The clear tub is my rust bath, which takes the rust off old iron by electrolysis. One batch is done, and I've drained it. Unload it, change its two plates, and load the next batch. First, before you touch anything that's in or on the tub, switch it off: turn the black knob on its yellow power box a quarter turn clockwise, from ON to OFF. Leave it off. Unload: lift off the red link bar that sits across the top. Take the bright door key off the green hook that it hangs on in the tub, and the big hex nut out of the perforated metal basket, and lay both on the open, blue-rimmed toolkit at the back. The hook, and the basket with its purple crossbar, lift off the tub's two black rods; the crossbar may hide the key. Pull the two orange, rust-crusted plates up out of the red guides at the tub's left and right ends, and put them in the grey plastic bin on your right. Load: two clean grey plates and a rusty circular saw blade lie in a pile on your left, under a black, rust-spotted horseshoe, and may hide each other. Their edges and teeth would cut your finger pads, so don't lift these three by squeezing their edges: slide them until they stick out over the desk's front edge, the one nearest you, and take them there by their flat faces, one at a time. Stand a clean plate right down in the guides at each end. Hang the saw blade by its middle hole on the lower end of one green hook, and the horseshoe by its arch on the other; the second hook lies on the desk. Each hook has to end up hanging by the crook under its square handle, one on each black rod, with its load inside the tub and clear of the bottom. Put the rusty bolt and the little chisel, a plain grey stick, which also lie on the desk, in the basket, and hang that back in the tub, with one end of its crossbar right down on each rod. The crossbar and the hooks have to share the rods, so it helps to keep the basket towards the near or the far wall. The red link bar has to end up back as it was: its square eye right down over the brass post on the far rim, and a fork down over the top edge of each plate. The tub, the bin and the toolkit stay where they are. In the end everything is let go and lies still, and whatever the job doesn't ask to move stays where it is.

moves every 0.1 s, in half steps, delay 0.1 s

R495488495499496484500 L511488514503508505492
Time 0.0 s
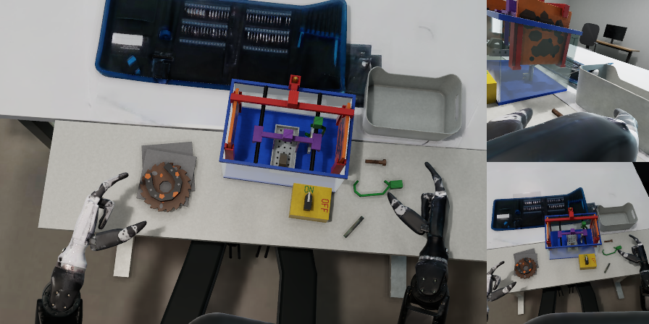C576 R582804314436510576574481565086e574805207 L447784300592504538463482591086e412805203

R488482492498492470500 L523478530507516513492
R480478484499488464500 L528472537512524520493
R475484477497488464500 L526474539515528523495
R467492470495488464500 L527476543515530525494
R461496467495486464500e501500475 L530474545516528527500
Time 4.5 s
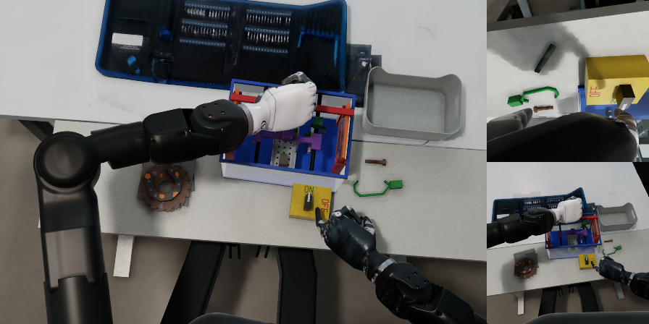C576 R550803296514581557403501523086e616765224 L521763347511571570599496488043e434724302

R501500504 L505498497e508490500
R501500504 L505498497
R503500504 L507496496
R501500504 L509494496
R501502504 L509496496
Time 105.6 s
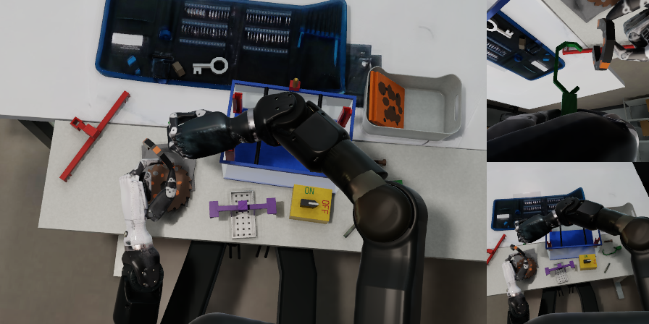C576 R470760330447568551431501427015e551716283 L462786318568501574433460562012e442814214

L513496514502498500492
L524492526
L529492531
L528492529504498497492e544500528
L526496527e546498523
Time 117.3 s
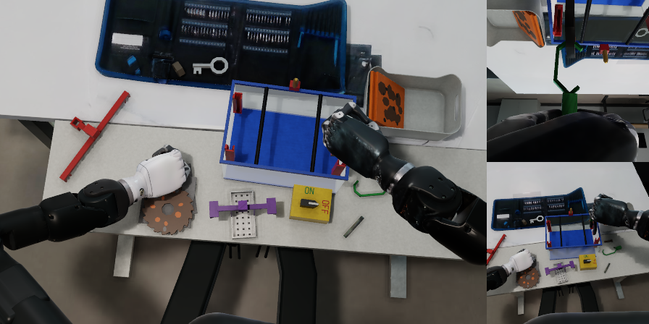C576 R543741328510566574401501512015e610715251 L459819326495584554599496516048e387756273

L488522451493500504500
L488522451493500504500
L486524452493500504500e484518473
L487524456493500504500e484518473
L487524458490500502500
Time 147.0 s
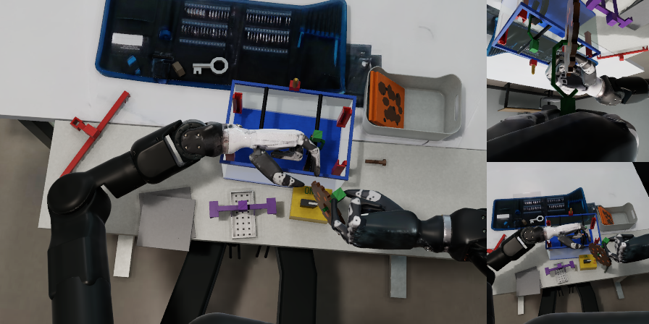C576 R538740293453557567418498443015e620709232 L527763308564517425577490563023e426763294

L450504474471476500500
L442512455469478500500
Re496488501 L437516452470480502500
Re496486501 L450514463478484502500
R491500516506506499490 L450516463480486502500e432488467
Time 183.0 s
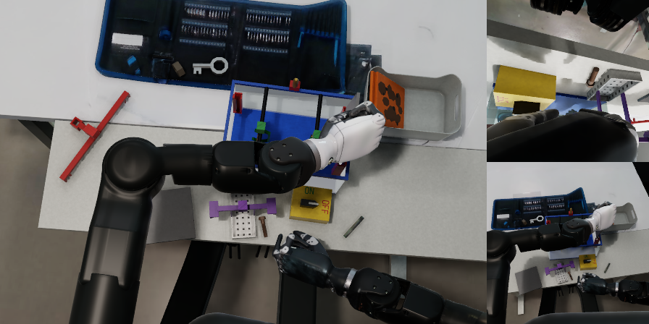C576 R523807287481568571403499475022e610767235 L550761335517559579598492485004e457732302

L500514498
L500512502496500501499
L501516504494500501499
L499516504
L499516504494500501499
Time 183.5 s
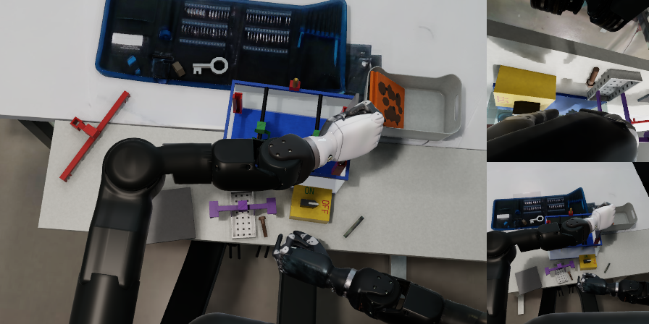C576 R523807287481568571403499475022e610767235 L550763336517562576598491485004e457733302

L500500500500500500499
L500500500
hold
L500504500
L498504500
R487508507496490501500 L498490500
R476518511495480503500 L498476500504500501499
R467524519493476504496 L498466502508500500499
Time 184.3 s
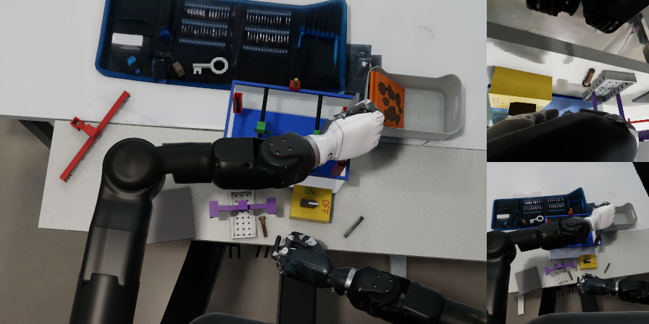C576 R521807287477569569404497471022e610767236 L550762336518563576598491484004e457733302

R463526518492474502500 L502464500508500498499
R472516514496482501500 L498474502
R476514513496484501500 L500486502
R475516507494484501500 L498494502
R477516509494486501500
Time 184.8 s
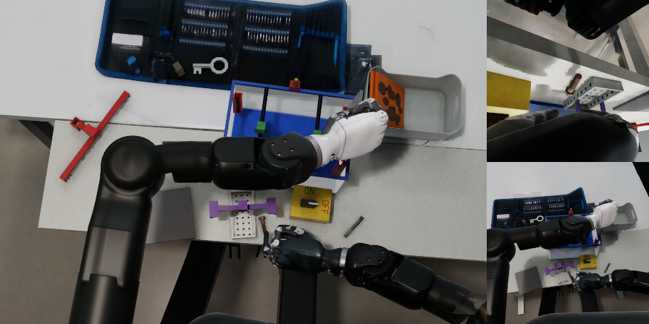C576 R515812290464571561411493455022e605767243 L551758335518560578598492484004e457730302

R479512506496486501500
R487508505498492498500
R490510502
R494514499498496498500
R496518499
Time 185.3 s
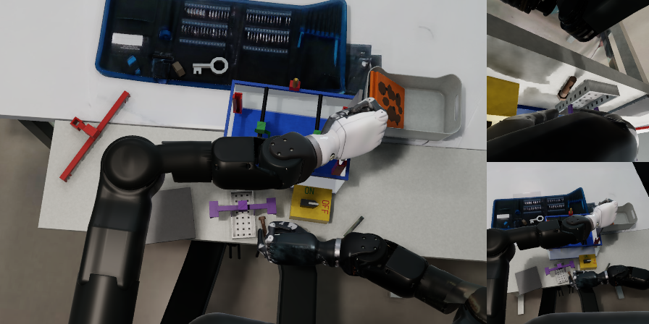C576 R513814292459572556414491449022e601768247 L551757336518560578598491484004e457730302

R496518499498496500500
R496514499
R496508499
R495504497
R495502497
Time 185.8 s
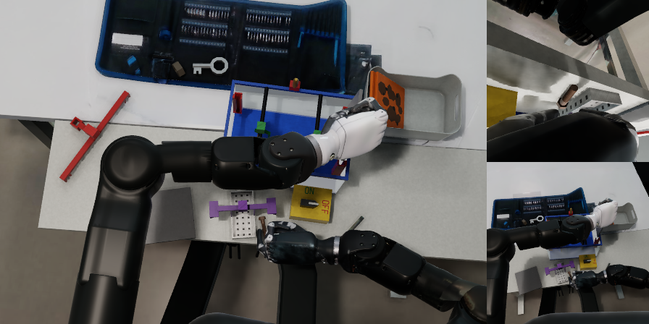C576 R512817292458572555415491447022e600769248 L551757336518560578598491484004e457730302

R498502498
R498502498
R498502498
R497502496
R498502498
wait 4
L499506496
L497512495502500498499
L497514496
L498518498
L498518498
L500516498
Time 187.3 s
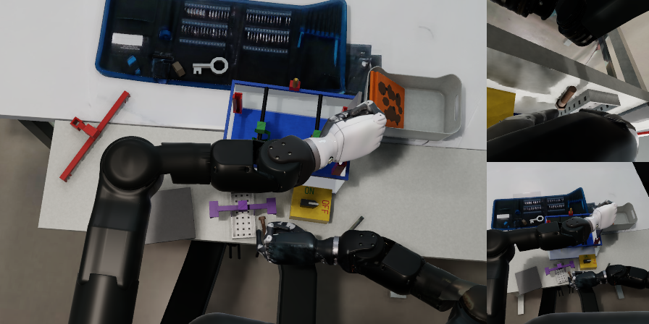C576 R512817292458573555416491447022e600769248 L550759335519559579598491484004e456731302

L499516496498500498499
L501518496
L501516496496500501499
L501518496494500501499
L500518498492500502499
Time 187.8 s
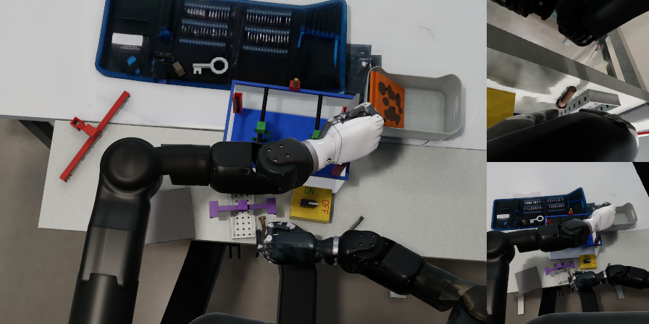C576 R512817292458573555416491447022e600769248 L550761335519559578598490484004e456733302

L500516498494500501499
L500518502494500501499
L501520504492500502499
L499518504492500502499
L498518502494500501499
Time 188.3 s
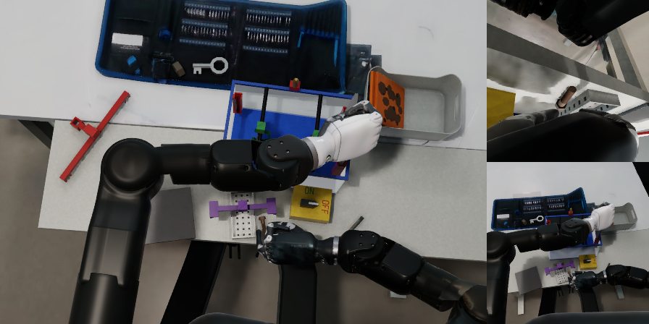C576 R512817292458573555416491447022e600769248 L550763336518562576598490485004e456734302

L501520504494502501499
L500518502494502501499
L500514500
L500510498
L500508498
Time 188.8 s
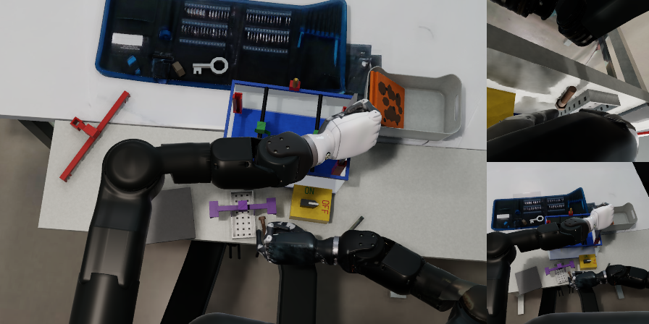C576 R512817292458573555416491447022e600769248 L550765337518564574598489485004e456735302

L502508498
L502508498
L500508498
L500508498
L501508496
L501508496
L502508498
L502508498
L501506496
L502506498
L502508498
L502508498
L500506498
L500506498
L501508496
L501508496
L502506498
L502506498
L501508496
L501508496
L502508498
L502506498
L502522500
L502536502496500501499
L501546504
L501548504
L501544506496500501499
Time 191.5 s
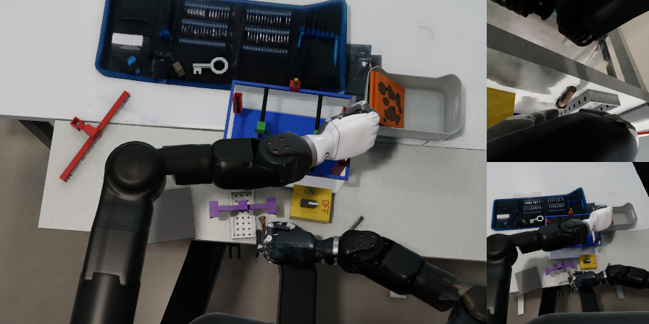C576 R512817292458573555416491447022e600769248 L550770337518566573598490485004e457738302

L501538506
L501530504496500501499
L497530495495498503499
L489532486493496506499
L479534480495498505499
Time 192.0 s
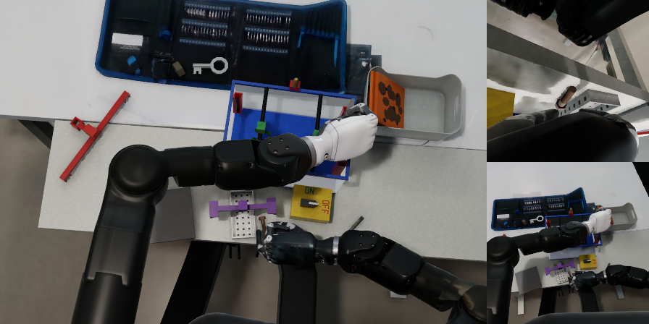C576 R512817292458573555416491447022e600769248 L550774338518567572598489486004e457741301

L484530483
L493534487498506502499
L499542496498506502499
L499542496
L497530496
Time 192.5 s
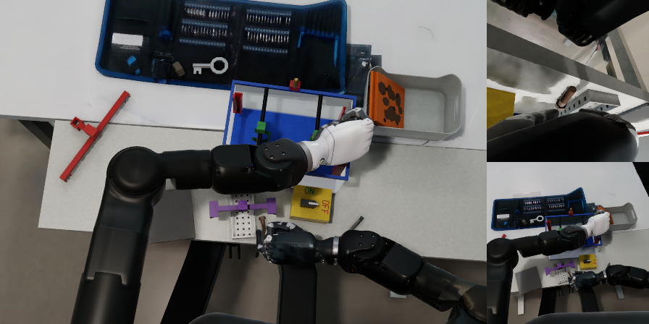C576 R512817292458573555416491447022e600769248 L549777337519566573598488485004e456743301

L499522496
L501516496499500504523
L500514498498500502523
L498512498498500502513
L498512498498500502505
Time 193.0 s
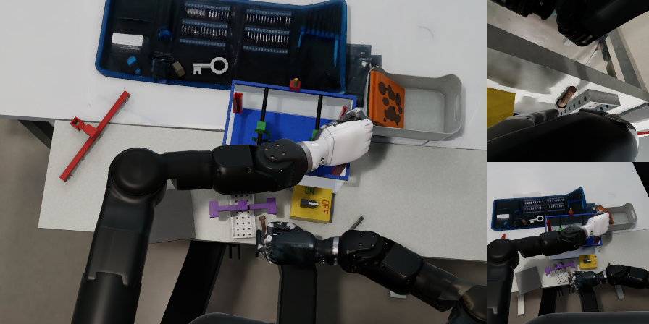C576 R512817292458573555416491447022e600769248 L549779337518566573598489485016e457744301

L497512496
L497512496
L499512496
L498514498
L498512498
L497512496
L497512496
L498512498
L498512498
L499512496
L497512496
L497512496
L497512496
L498512498
L498512498
L499512496
L499512496
L498512498
L498512498
L498512498
L497512496
L497512496
L498510498
L498510498
L498510498
L499510496
L499510496
L498510498
R498508498 L500486498
R498518498 L499462496
R497522496 L481446486495492503509
R497524496 L464436475491486506509
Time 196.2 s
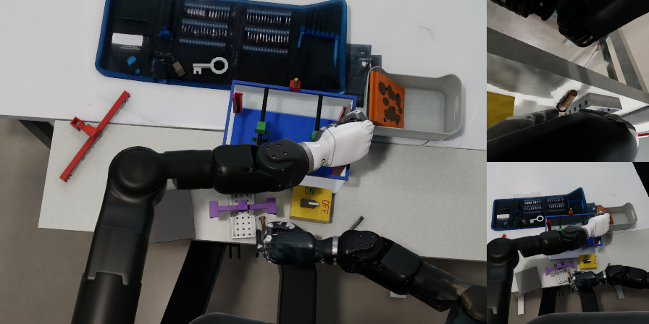C576 R512819292458572555416491447022e599770248 L548778335515569571599492487019e456742301

R499516496 L474448481495492503506
R500510498 L467464478494490501508
R500506498 L450480467489484504507
R498504498 L443482461487484505505
R500506498500500500491 L441484463488488502507
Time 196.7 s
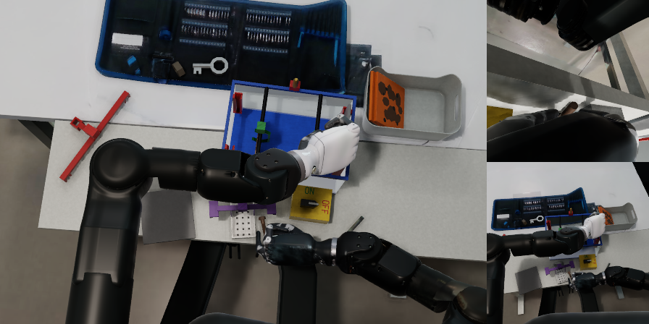C576 R512822292458573555415491447022e598772247 L538771328502576565600498500027e450736303

R500506500500500500491 L440488465490490500507
R500506498 L438494466490490500505
R500504498 L459494478494494499500e467512499
R500506498500500500487 L457500478494498499507e461520498
R500506498500500500487 L445506472491498498507
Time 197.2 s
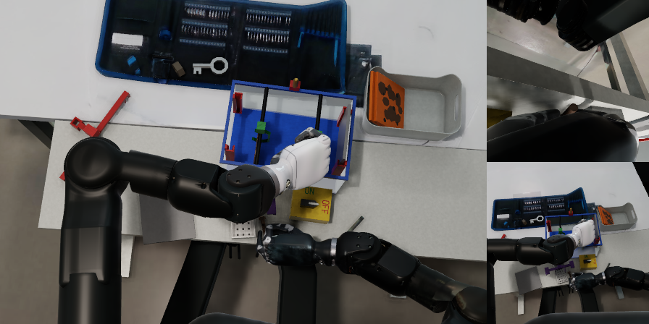C576 R512822292458572555415491447011e598772247 L525770320496581559600500507032e441735303

R500506498 L432510469489496498505
R500504498 L451506481492496500500
R500506498 L452506485493498497507
R500506498 L443510479491498496507
R502504498 L430518476489498496505
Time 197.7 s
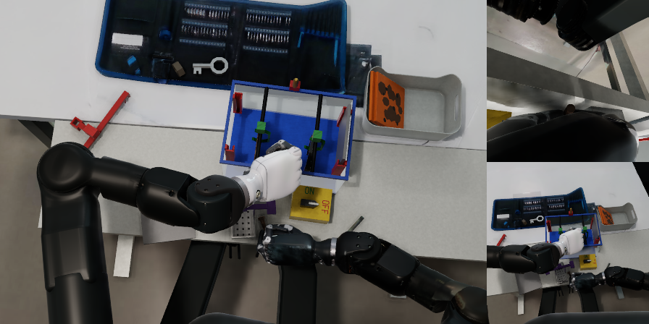C576 R512823292458572555416491447007e598772247 L512772314495585553600500508037e429738301

R501506496 L452510487493498497500
R502504498 L453514489493500497507
R502504498 L444518487493502495507e431526471
R502506498 L430526486491502498505e419530464
R502506498 L449522492493498497500
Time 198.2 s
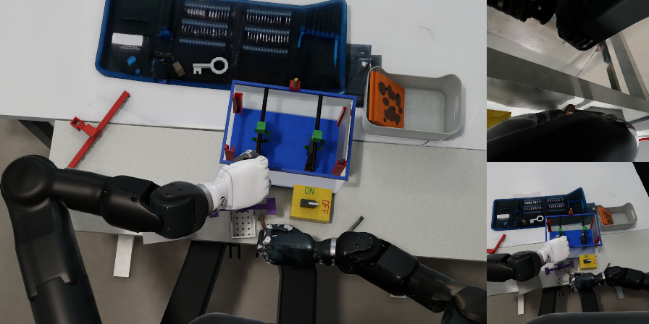C576 R511823292458572555416491447007e598772247 L498777310497588547600499507041e414741296

R502504498 L452524496495498497507
R502504498 L446528495499500496507
R502506498 L432536498500498500505
R502504498 L451528498
R502504498 L453530501498498500507
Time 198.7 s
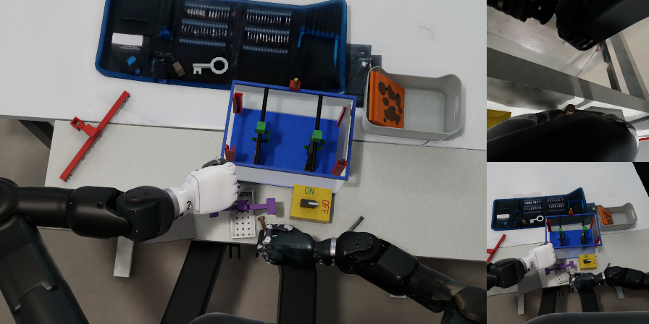C576 R511823292458572555416491447007e598772247 L485784309498589545600499508045e400745288

R502504498 L450536504500500498507
R502504498 L438548507498498500505
R502504498 L452536506
R502504498 L456536507e468516464
R502504498 L456542513e466516462
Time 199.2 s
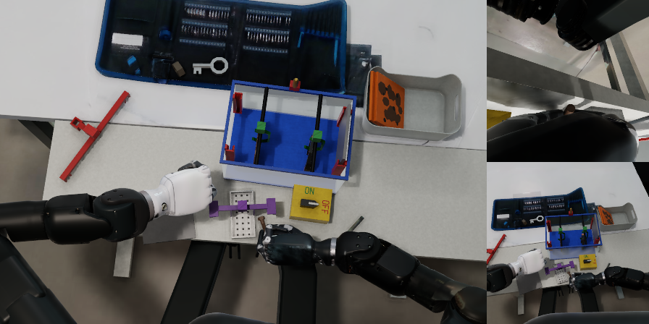C576 R511823292458572555416491447007e598772247 L474793309498590545600499507048e390747279

R502504498 L444554514
L457538509
L465538509
L472536512
L470538512
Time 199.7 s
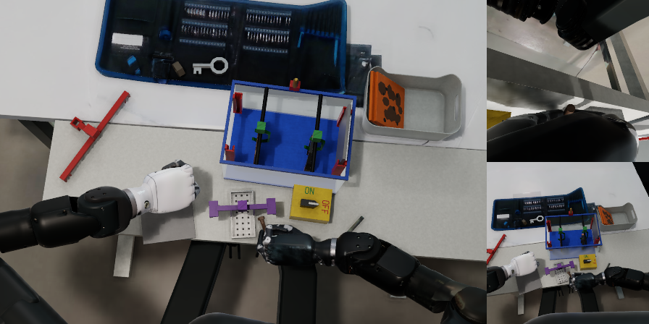C576 R511823292458572555416491447007e598772247 L465802313499589545600498507048e384750273

L475534507
L481526508
L489512504
L493510504
L497510505
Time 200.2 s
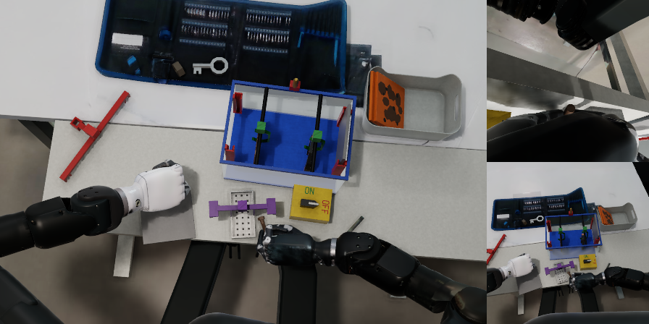C576 R511823292458572555416491447007e598772247 L460809314498590544600499508048e383752270

L497512505
L498510502e501496504
L499510504e501494504
L499508506
L500500510
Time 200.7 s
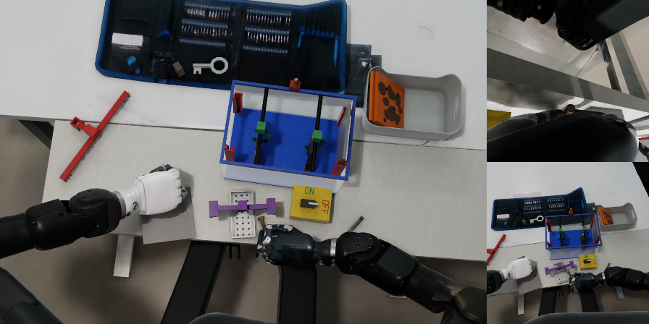C576 R511823292458572555416491447007e598772247 L458815313497590543600500508049e382752270

L504496507
L503494505
L505494505
L505494503
L503494504
L505494505
L505492505
L505492505
L505494503
L505494503
L505492505
L505492505
L505494503
L505494503
L503494504
L505494505
L505492505
L505492503
L505494503
L503494505
L505494505
L505492503
L505492503
L505494505
L503494505
R500482498 L505494503
R500462498 L505494503
R496446501 L505492505
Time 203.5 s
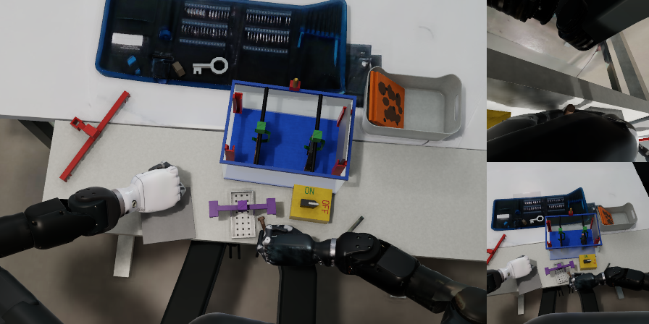C576 R512822291459573554415491447007e598772247 L457815314497590544600500508049e382752270

R494430509507502503497 L505492505
R473436520522508506497 L505494503
R456454523530512508497 L503494504
R444468518529510510497 L503494504
R445476509523508512497 L505492505
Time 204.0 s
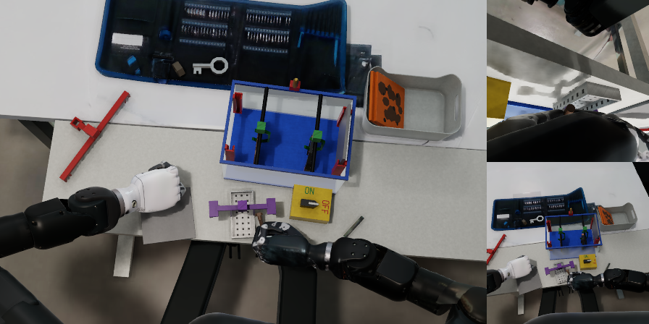C576 R509816293464567565412499452007e599771247 L457815314497590544600500508049e382752270

R453480510518508510497 L505492505
R467488507512504510497 L505492503
R479494506506502509497 L505494503
R486496509506502507497 L505494503
R489492508505502505497 L505494503
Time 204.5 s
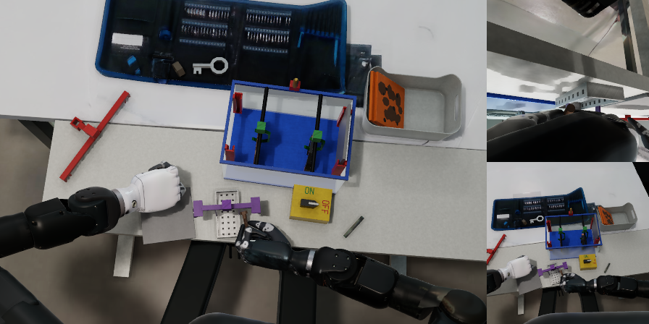C576 R502816294465558574410501456007e594778246 L457815314497590544600500508049e382752270

R491490508503500505497 L505492505
R494492509503500505497 L505492505
R494496509503500505497 L505494503
R493494507503500505497 L505494503
R493488507503500505497 L505492503
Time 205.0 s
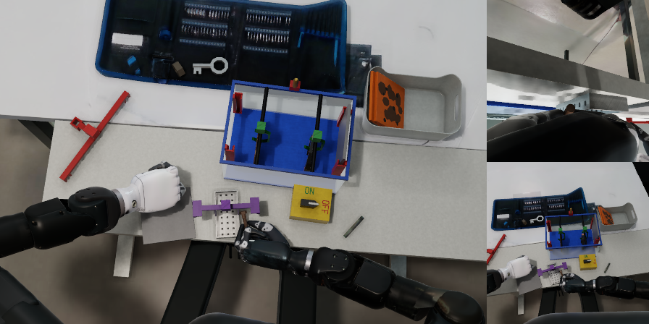C576 R501819294465557574410501456007e592780246 L457815314497590544600500508049e382752270

R495486507 L505492503
R495486507503500504517 L505494505
R495486507503500504517 L505494505
R495486507503500504509 L505492503
R495486507 L505492503
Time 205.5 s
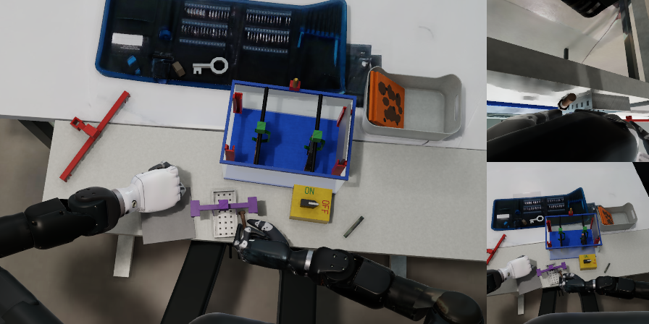C576 R501819295464557574410500456013e592780245 L457815314497590544600500508049e382752270

R495486507 L505494503
R497488505 L505494505
R497488505 L505494505
R497488505 L505492503
R497488505 L505492503
R497488505 L503494505
R497490507 L505494505
R497492505 L505492503
R498494502 L505494503
R498494502 L505494503
R498494502 L505494505
R498496502 L503492505
R498496502 L505492503
R498496502 L505494503
R498496502 L503494505
R498496500 L503494505
R498496500 L505492503
R500496502 L505492503
R500496502 L505494505
R500496502 L505494505
R500496502 L505494503
R500496502 L505492503
L505492503
L505494505
L503494505
L505494503
L505492503
L505492505
L503494505
L511498514503500495500
L517504525505500493500
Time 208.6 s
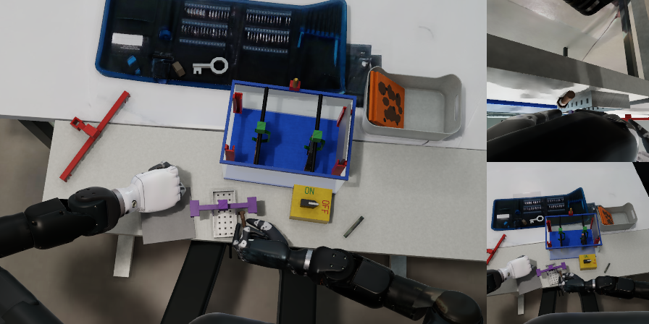C576 R500818295464556574410500456014e592780246 L457815315497590544600499508049e383753270

L516516519505500495500
L512526508
L508528498
L505524495
L506512489
